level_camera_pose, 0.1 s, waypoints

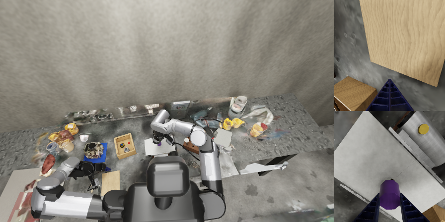R -68 1027 530, 1 100 0, -58 0 -82, 32. L -422 1130 369, 54 82 17, -81 57 -13, 0. Camera 1155, -1 78 62, 100 1 0
R483757382501600500442500418032 L395782342554582517419557487000

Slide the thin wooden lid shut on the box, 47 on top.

R483758382500600500441500419000
